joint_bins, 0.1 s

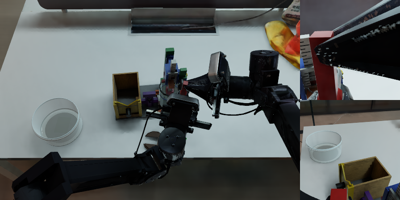R joints 7 96 83 -21 -67 -35, 394 -81 269, 16 96 -24, 99 -17 -1, 12. L joints -58 112 68 45 -49 4, 389 -68 223, 99 -16 -1, -16 -99 -3, 18. Camera -4 -5 852, 51 4 -86, 6 -100 0

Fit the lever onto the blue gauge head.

128 128 128 128 128 128 74 128 128 128 128 127 128 0
